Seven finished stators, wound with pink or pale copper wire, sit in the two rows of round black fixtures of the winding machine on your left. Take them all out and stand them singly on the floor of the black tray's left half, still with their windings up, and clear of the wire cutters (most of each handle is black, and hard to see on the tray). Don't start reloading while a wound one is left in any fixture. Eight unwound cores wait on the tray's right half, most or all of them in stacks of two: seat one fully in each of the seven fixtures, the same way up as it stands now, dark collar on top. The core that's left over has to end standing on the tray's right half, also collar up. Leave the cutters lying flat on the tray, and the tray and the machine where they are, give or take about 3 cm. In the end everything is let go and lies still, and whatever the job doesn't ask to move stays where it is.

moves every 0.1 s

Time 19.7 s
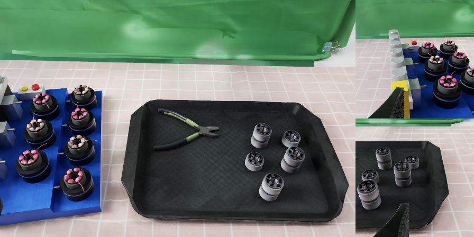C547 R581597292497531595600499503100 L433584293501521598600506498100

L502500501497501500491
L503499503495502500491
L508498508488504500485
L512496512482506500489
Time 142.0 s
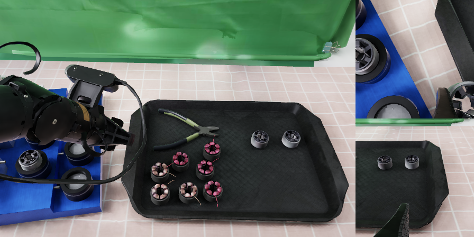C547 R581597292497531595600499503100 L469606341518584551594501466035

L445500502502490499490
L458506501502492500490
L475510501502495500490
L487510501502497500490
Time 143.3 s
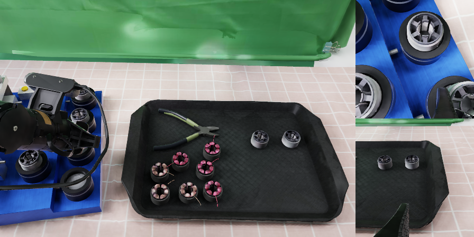C547 R581597292497531595600499503100 L455610341514583555597501474035

hold
hold
hold
L501503500499501500490
L501506499
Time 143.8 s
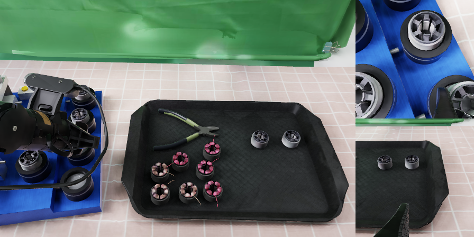C547 R581597292497531595600499503100 L455610341514583554597501474035

L501509499497500500490
L500510499497500500490
L500510498497500500490
L500510498497500501490
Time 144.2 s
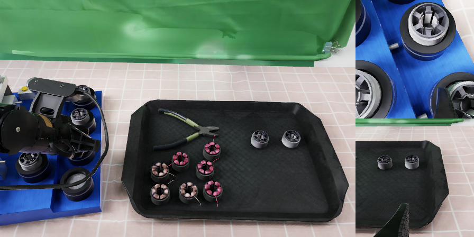C547 R581597292497531595600499503100 L455613341513584553597501474035

L501507499
L501504500
L501503500
L501503500
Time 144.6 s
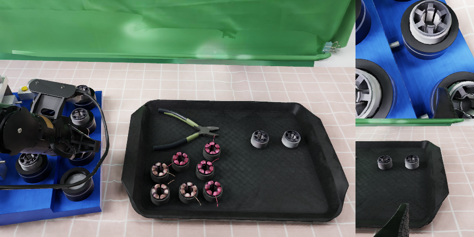C547 R581597292497531595600499503100 L455614341513584552597501474035

L501503500
L501503499
L501503499
L501502499
L500502499
L500502499
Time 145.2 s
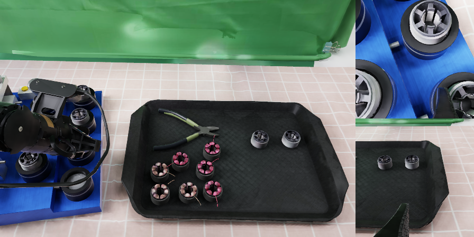C547 R581597292497531595600499503100 L455614341513585552597501474035

L500502499
hold
L500502499500500500514
L500501499500500500513
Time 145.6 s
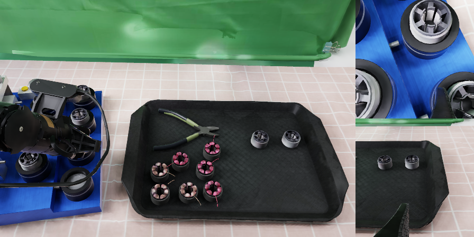C547 R581597292497531595600499503100 L455614341513585551597501474042

L500493499500500500509
L500481500
L515469502501504499500
L529457504502507499500
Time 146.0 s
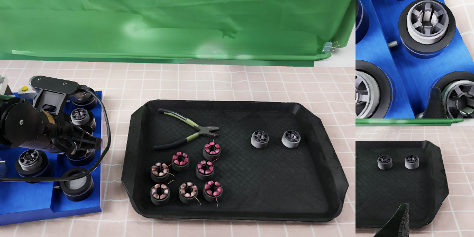C547 R581597292497531595600499503100 L457611341513586549596501473046

L555463507503512499500
L573474508502514499500
L583486509502515499500
L585495509501514499500
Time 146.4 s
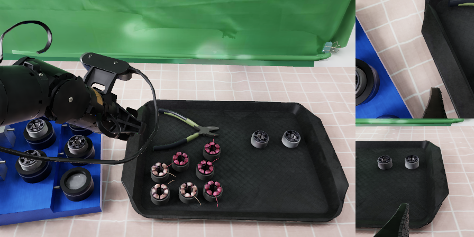C547 R581597292497531595600499503100 L480604345522585548591501458046

L585499509501514500500
L585500509501514500500
L585501509501515499500
L584502508501515499500
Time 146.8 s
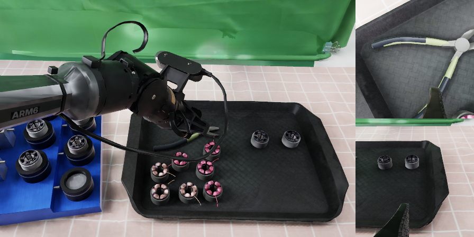C547 R581597292497531595600499503100 L509607349529585545582502443046

L584504508501515499500
L584505507500515499500
L578505505500514499500
L571504504500513499500
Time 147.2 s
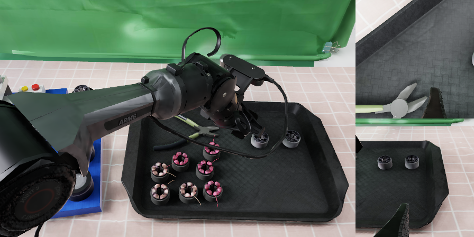C547 R581597292497531595600499503100 L533611353535585540574502432046

L556506502500511499500
L543508500500510499500
L526508498500506499500
L514507498500504499500
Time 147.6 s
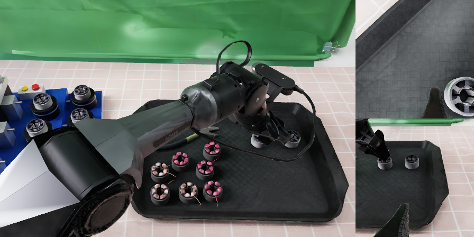C547 R581597292497531595600499503100 L548618354538585536566502425046

L507500497
L505493498
L505489499
L505488499
L505488499
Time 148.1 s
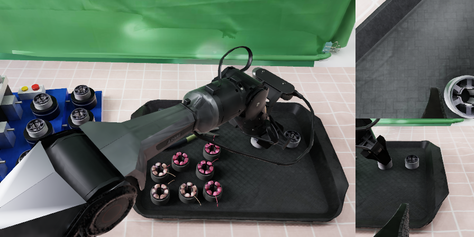C547 R581597292497531595600499503100 L549620354538586535566502425046

L505488499
L505489499
L504489500
L503491500
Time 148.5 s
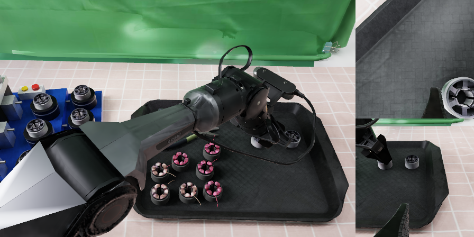C547 R581597292497531595600499503100 L549619354539585535565501424046

L502492500
L501495500
L501498500
hold
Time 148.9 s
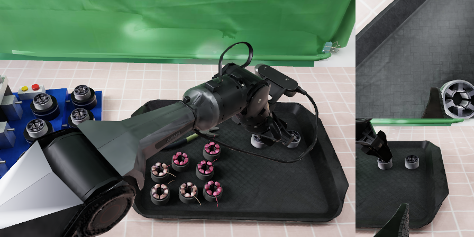C547 R581597292497531595600499503100 L550617354540585535565501424046

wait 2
L501507500
L501512501
L501518501
L500525500
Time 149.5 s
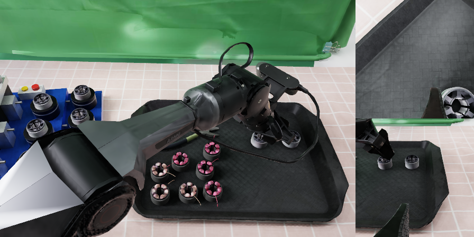C547 R581597292497531595600499503100 L551617355542583537565501424046

L499527499498499502500
L498526498497499503500
L497521497498500503500
L497516498498500502500
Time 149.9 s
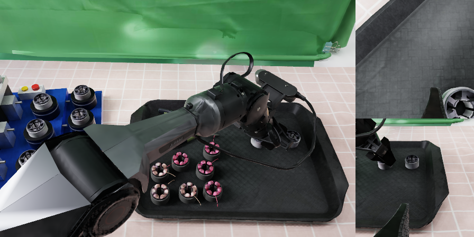C547 R581597292497531595600499503100 L551621355542583537565501424046

L497513499
L496512498
L496512498498499502500
L496513498498499502500
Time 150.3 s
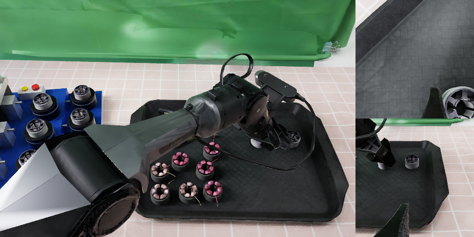C547 R581597292497531595600499503100 L551622354541583537565501424046

L497510499
L498508499
L498505500
L498503500
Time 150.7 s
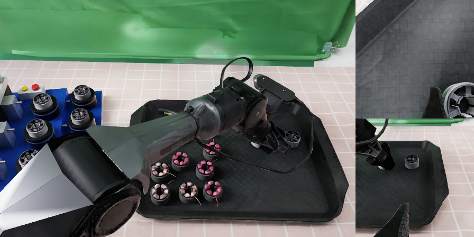C547 R581597292497531595600499503100 L551624354541584536565501424046

hold
hold
hold
hold
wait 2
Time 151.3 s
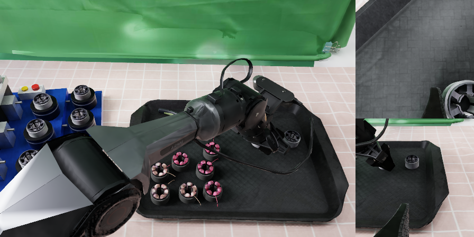C547 R581597292497531595600499503100 L551624354540584535565501424046

L500499501500500500480
L500499501500500500481
L500499501500500500489
L500499500500500500492
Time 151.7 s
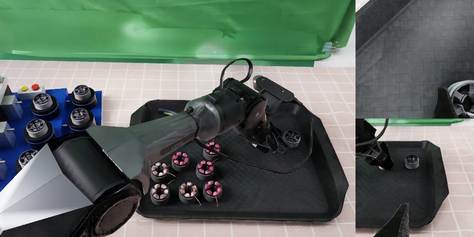C547 R581597292497531595600499503100 L551624354540584535565501424035

L500499500500500500492
L500499500500500500492
L500491500
L500483500
L483472495500497500490
L467462489501494500490
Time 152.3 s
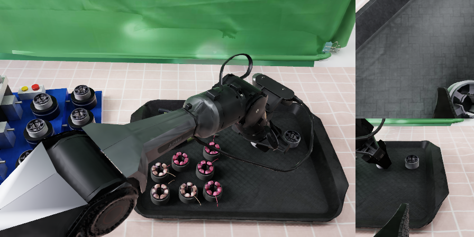C547 R581597292497531595600499503100 L548622352538586534566500425036

L445461482502490499490
L433463481503488497490
L423471481504487497490
L420478480504487497490
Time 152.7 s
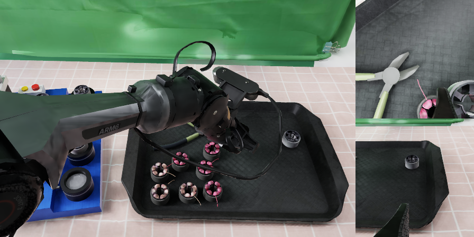C547 R581597292497531595600499503100 L526612344533586540575501434035

L420482478503487497490
L420484476503487497490
L420486476503487497490
L420488476504487498490
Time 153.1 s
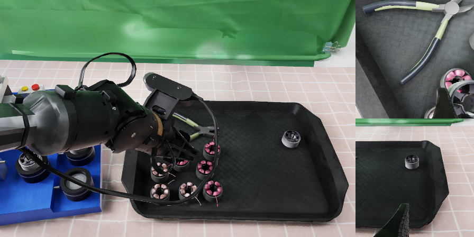C547 R581597292497531595600499503100 L498608335528585545584501446035

L420491476503487498490
L421494475503488498490
L427496477503489498490
L434497478503490498490
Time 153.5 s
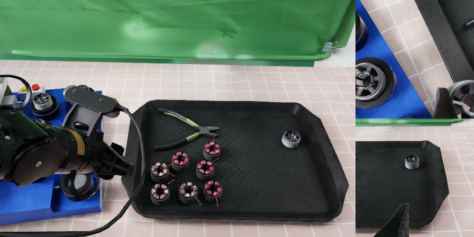C547 R581597292497531595600499503100 L471606326521584550591502459035

L449502483503492499490
L461508486502494499490
L478511492502497499490
L489511497
